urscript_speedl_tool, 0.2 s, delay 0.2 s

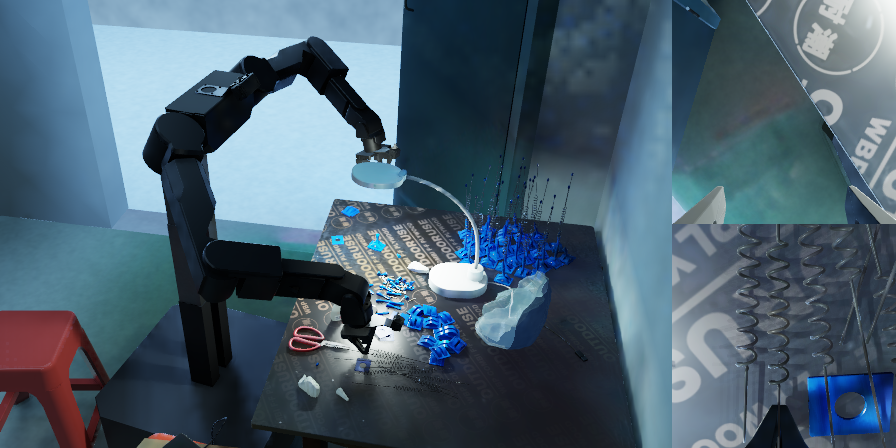R 67 1188 1210, 16 99 -5, -27 -1 -96, 1. L 133 1131 1919, 19 96 -19, -71 0 -70, 59. Camera 1204, 0 56 83, 100 0 0

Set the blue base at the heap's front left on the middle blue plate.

speedl(in_tool([0.000, -0.010, 0.004, 0.00, 0.00, 0.00]), a=5) # right
rq_move(255) # right
speedl(in_tool([0.000, 0.000, 0.000, 0.00, 0.00, 0.00]), a=5) # left
rq_move(102) # left
